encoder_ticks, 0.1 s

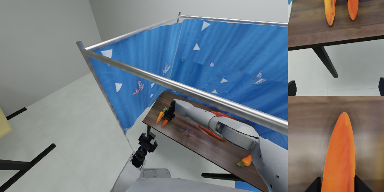R joints -48 -32 79 57 15 35 70, 559 -175 27, -33 23 -91, 55 83 1, 34. L joints -27 16 -27 -117 -9 33 4, 360 11 128, 69 -39 -61, -57 -81 -12, 89. Torso joints -179. Base. Camera 158 62 864, 66 0 -75, 0 -100 0
1496,1687,2945,2694,2213,2451,2844,34,1739,2233,1742,715,1945,2428,2095,89,-179,0,0,2048

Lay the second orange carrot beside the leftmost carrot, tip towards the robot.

1496,1686,2945,2694,2213,2451,2844,17,1739,2233,1742,715,1945,2428,2095,89,-179,0,0,2048
